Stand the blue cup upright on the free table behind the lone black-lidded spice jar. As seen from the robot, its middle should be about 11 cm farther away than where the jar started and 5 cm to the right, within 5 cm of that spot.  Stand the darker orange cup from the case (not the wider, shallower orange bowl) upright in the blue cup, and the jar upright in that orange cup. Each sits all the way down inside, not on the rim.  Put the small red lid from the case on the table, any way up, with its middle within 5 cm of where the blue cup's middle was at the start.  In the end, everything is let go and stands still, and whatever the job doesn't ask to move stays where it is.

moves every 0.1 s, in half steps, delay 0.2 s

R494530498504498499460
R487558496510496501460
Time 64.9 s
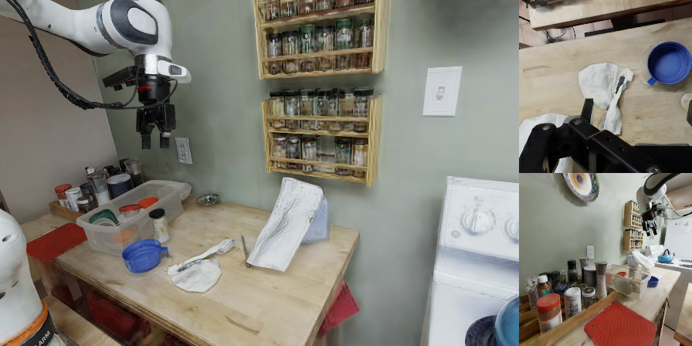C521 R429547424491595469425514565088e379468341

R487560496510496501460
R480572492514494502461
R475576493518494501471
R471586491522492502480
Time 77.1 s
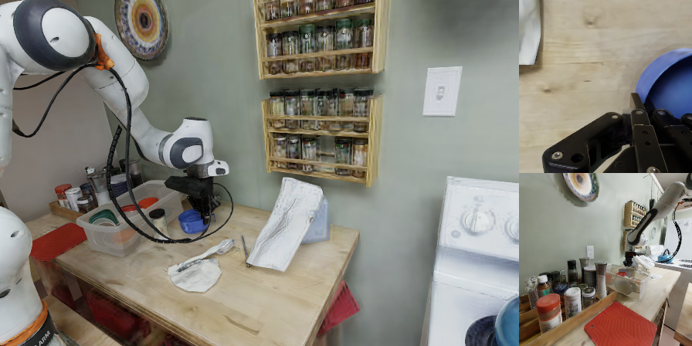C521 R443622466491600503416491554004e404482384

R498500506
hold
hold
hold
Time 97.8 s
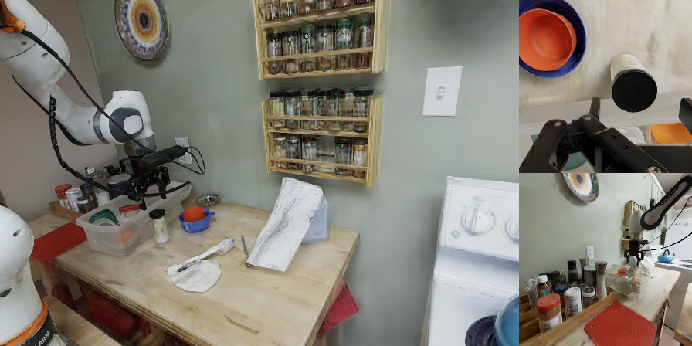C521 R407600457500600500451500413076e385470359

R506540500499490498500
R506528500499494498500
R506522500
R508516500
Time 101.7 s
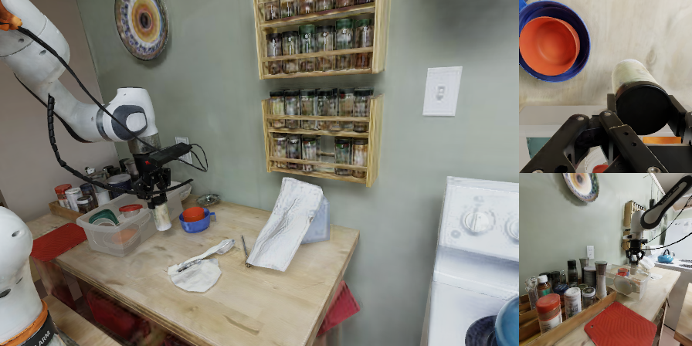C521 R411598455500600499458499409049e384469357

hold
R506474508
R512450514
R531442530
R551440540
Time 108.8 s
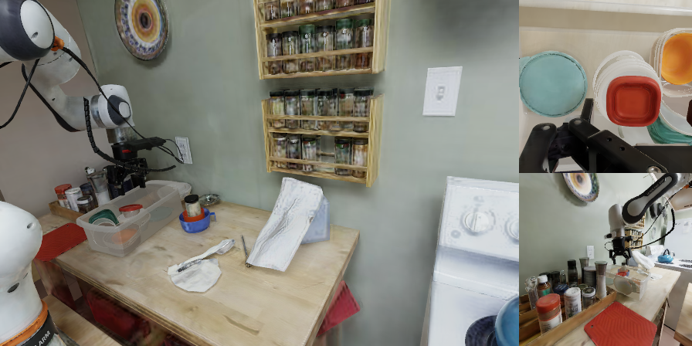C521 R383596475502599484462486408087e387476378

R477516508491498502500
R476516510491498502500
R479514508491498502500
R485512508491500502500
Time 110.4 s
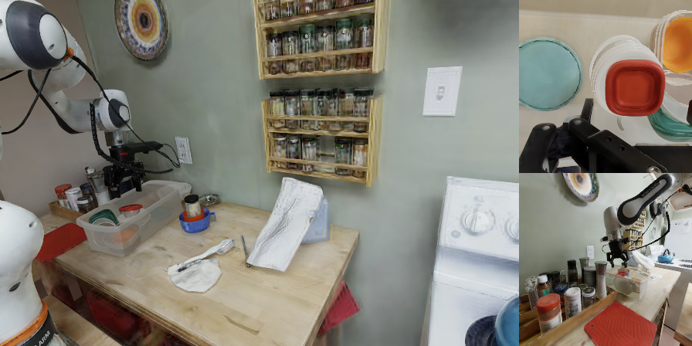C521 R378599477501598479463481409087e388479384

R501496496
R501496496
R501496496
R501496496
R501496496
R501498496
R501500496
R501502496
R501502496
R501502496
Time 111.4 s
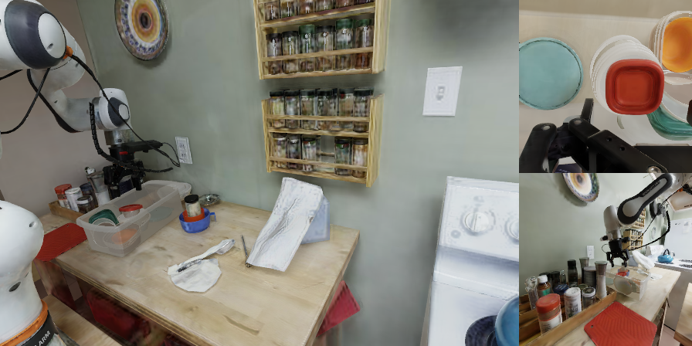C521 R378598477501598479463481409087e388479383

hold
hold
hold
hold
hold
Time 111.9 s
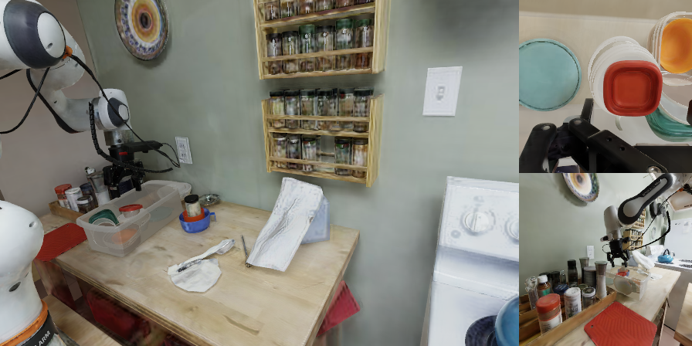C521 R378599476501598479463481409087e388479383

R501524498
R500546492499498502500
R500558492
R501564496
R501558502
R502550507501500502500
R501540511
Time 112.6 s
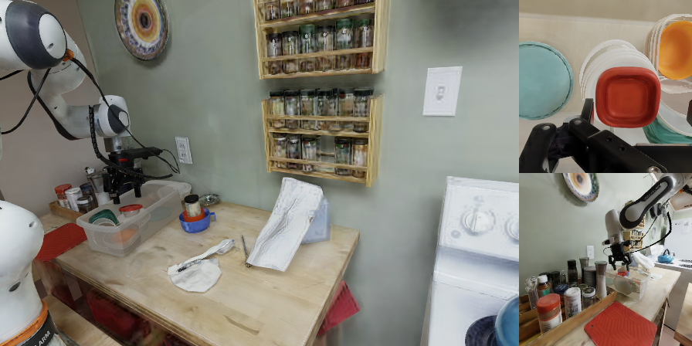C521 R378604473501597477463479409087e388479384

R500532513
R500528513
R502524513
R502522513
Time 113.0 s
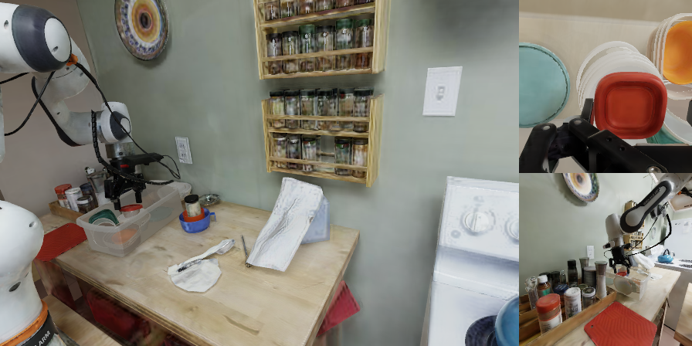C521 R378608472501597477464479409087e388480386

R502520513
R502520515
R502520515
R502518515503500503460
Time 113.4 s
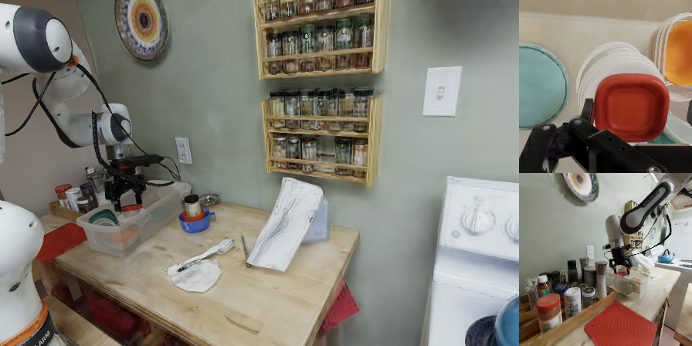C521 R378609472501597477464479409087e389481386

R500518515501500502460
R500518513501500502460
R500516513501500502460
R500516513501500502460
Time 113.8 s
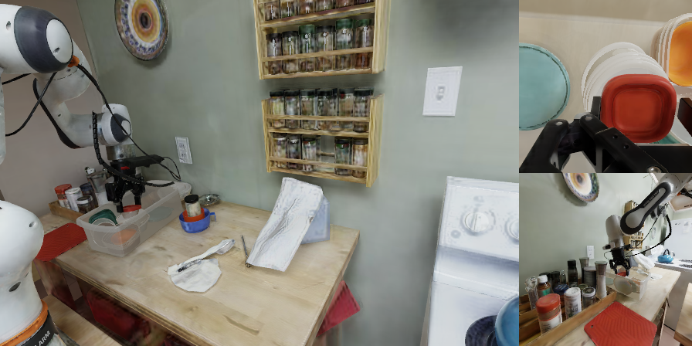C521 R378610472501597477464479409071e389481386

R500516513501500502460
R500492513501500502460
R501470511
R501444511
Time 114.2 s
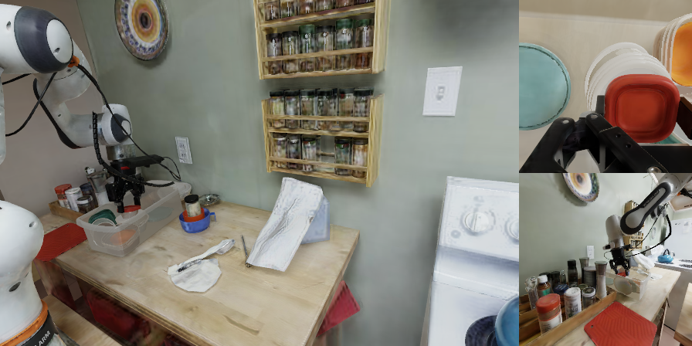C521 R378610472501597477464479409067e389481386

R500422508
R496428501
R493442494
R489460488
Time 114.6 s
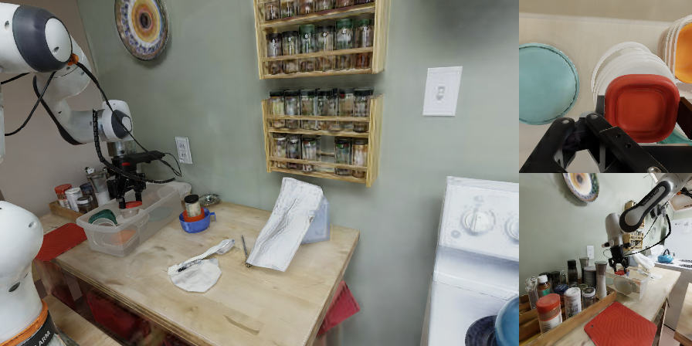C521 R379606475501598479463481409067e389480385

R488474486494498505490
R488478486494498505490
R489480486494498505490
R490480491496500505490
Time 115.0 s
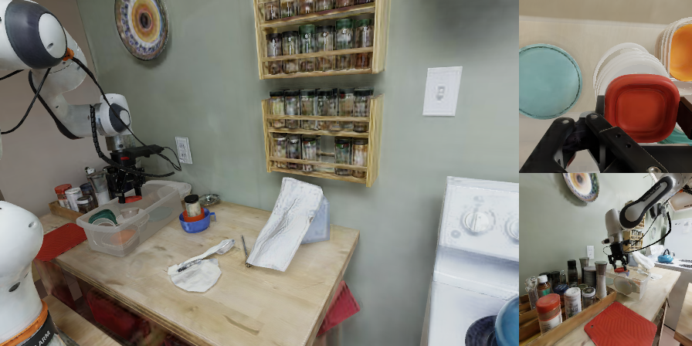C521 R379602475502598479463482409067e388479383

R493484494
R497490497
R501496498
hold
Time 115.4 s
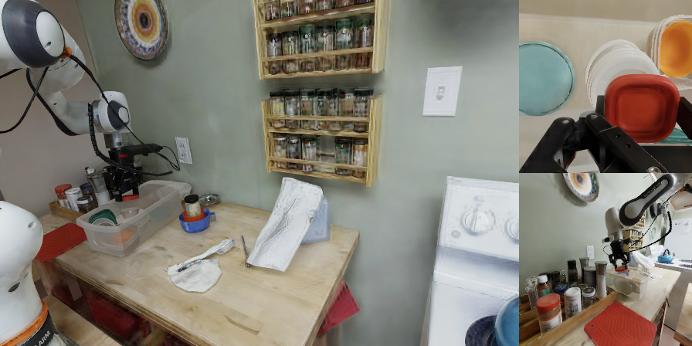C521 R378600474500597478463479409067e388479383

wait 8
R505488491502500501490
R510472480504500499490
R524470455506500500490
R538472430509500498490
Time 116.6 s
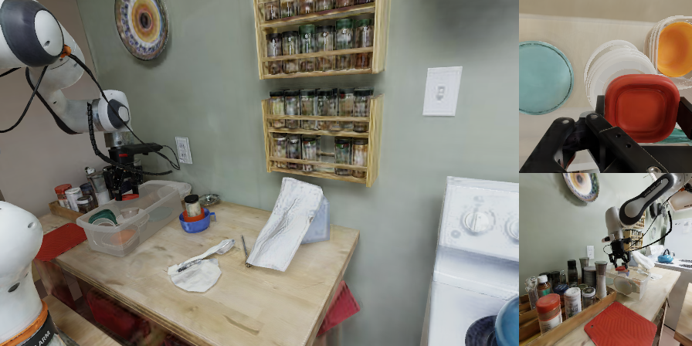C521 R378599474500597478463479409067e388478381

R540478422511500499490
R544486415513500498490
R545490413516500496490
R548494410518500497490
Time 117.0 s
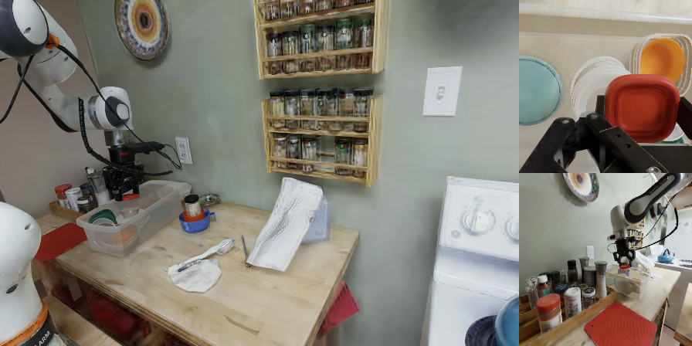C521 R382597466499598478463479409067e386474374

R551494407518500497490
R553492405518500497490
R553490405518500497490
R553492407518500497490
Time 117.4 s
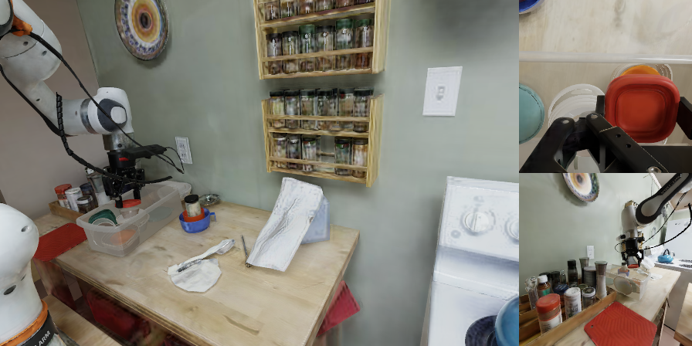C521 R389597454499598482463483409067e383470362

R552494409520500498490
R550496411520500498490
R548514418520498498490
R544532423518498497490
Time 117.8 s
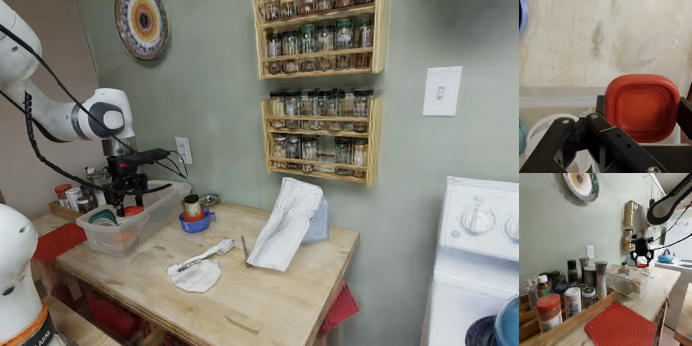C521 R396597440498599486463487408067e379468349

R535536439516498496490
R525556459516500496490
R517570478518500497490
R512580487517500499490
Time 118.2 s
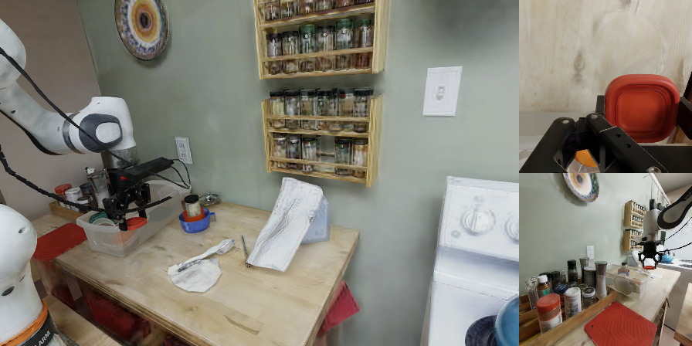C521 R402602429499600491463492407067e376468340

R510588495513500500490
R508588502508500500490
R506582508506500500490
R507570512
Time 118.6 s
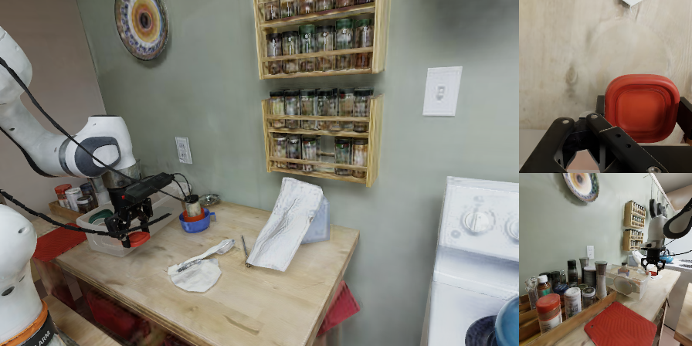C521 R403612425500600497463498407067e378468343

R507558512
R507548512
R506540514
R506532514
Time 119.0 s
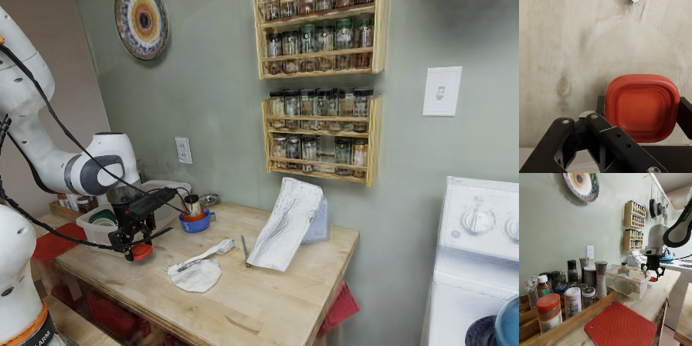C521 R403622425499600498462498408067e383469353

R506528514
R506522516
R506520516
R505520518
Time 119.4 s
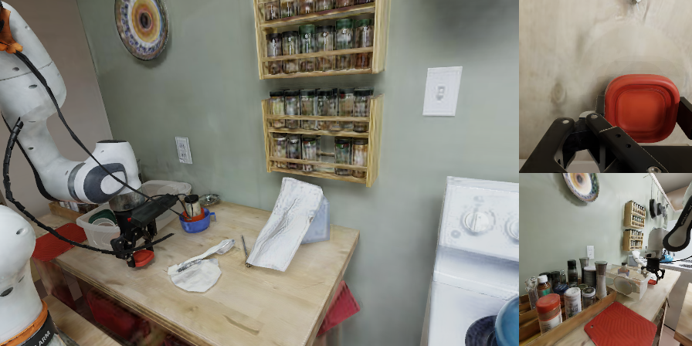C521 R403626424499600498463498407067e385470359

R505520518
R505516518
R503512518
R504506520
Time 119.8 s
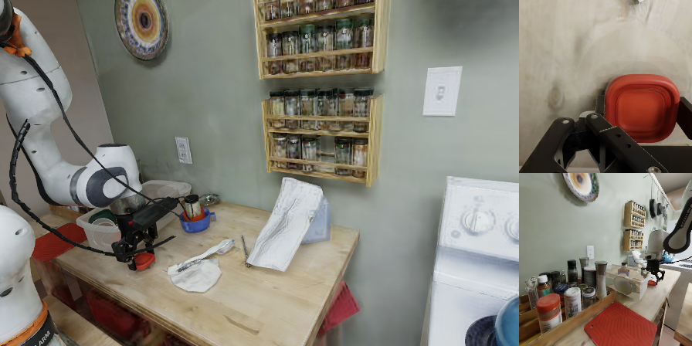C521 R403629424499600498463498407067e387470362

R504504520
R505502518
R503502518
R502504513
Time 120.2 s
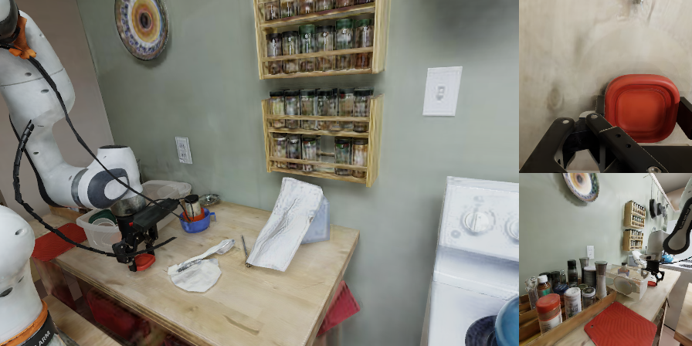C521 R403630425499600498463498407067e388471363

R502504509
R503502505
hold
hold
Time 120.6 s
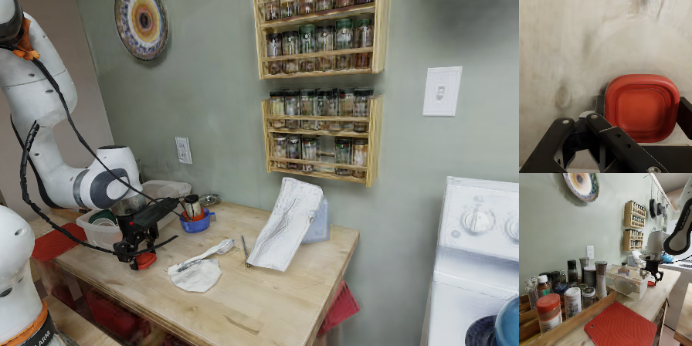C521 R403630426500600500463500407067e388471364

hold
hold
hold
R501498498500498500520
R499496498500498500520
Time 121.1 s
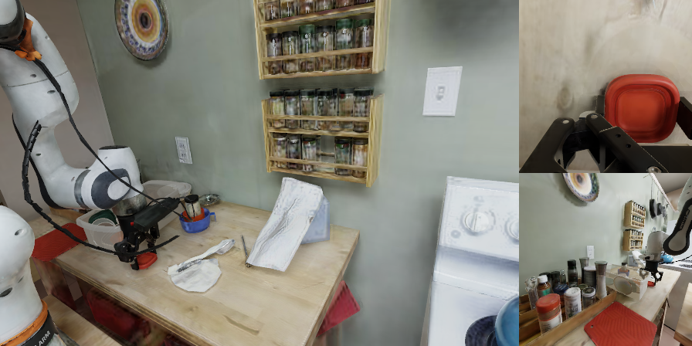C521 R404630427500600500462500407067e389471365

R499476498500498500520
R499454498500498500513
R499418498500498500505
R497388495
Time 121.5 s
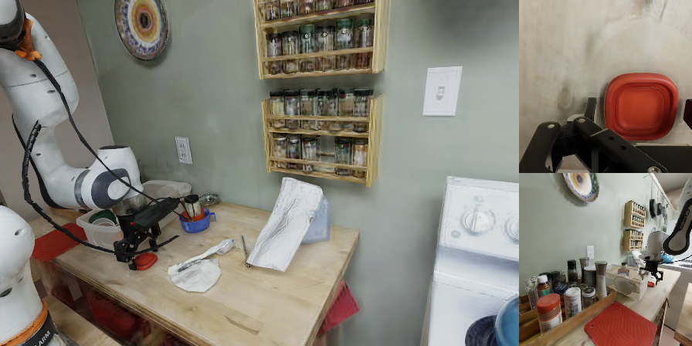C521 R404630427500600500462500407085e388471363

R492380493
R488386490
R485420487
R484452485
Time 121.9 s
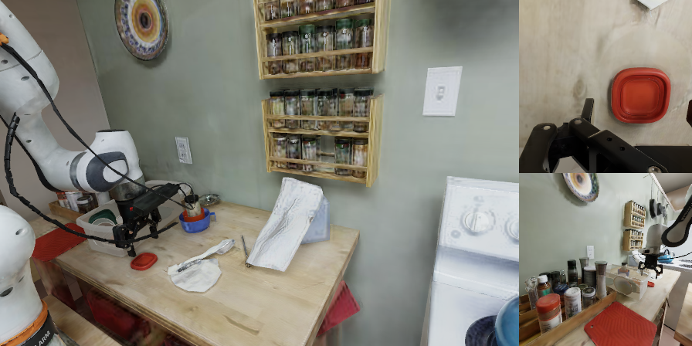C521 R406618428502600500462501408087e382469352

R482480484498498506500
R482494484498498508500
R482498484498498508500
R481498486498498508500
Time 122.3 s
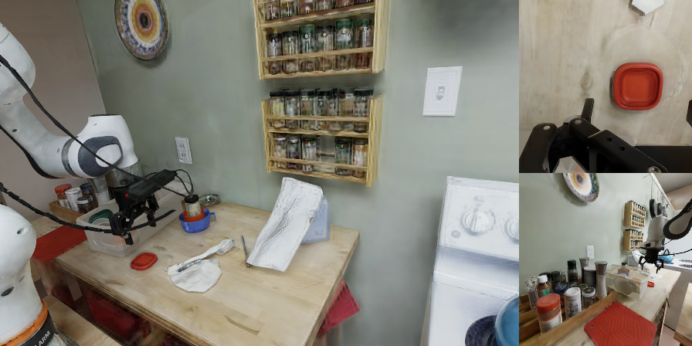C521 R406610428503600501462502407087e378468343

R484496489498498506500
R490496493
R495496496
R499496498
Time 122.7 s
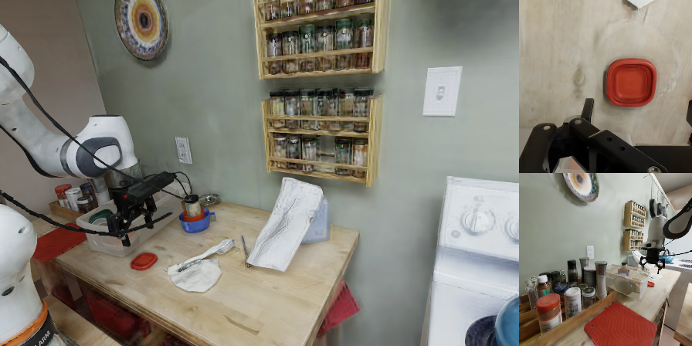C521 R404610427500600500463500407087e378468342

hold
hold
hold
hold
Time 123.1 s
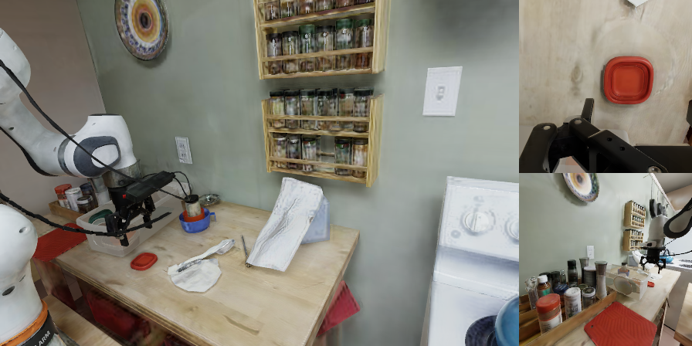C521 R404610426500600500463500407087e377468341

hold
hold
hold
hold
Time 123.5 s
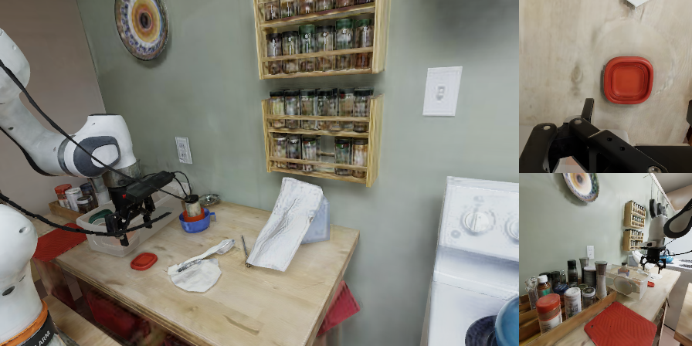C521 R404610426500600500463500407087e377468340

hold
hold
hold
hold
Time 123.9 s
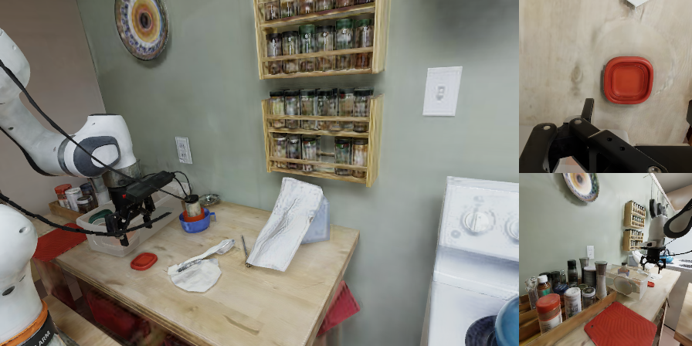C521 R404610426500600500463500407087e377468340

hold
hold
hold
hold
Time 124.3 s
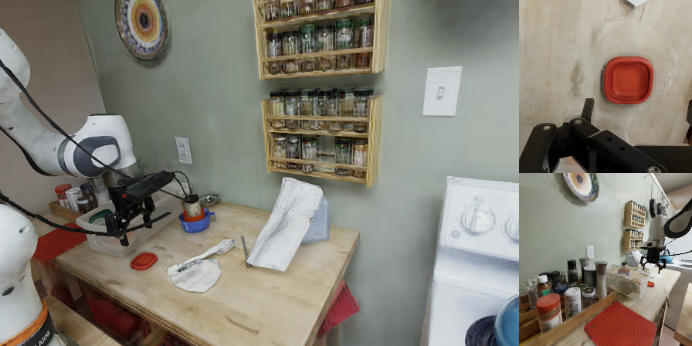C521 R404610426500600500463500407087e377468340

done
